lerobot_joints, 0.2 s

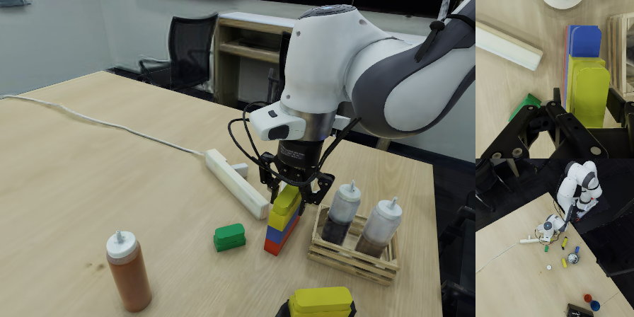R joints 5 23 17 -125 -11 147 -66, 511 219 103, 0 -1 -100, -99 -12 0, 55. Camera 356 611 485, 49 -67 -57, -78 -62 5
{"j1.pos": 5.4, "j2.pos": 22.8, "j3.pos": 17.4, "j4.pos": -125.5, "j5.pos": -11.4, "j6.pos": 146.9, "j7.pos": -66.5, "grip.pos": 63}

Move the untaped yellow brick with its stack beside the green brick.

{"j1.pos": 5.4, "j2.pos": 23.6, "j3.pos": 17.2, "j4.pos": -125.4, "j5.pos": -11.6, "j6.pos": 147.9, "j7.pos": -66.2, "grip.pos": 17}
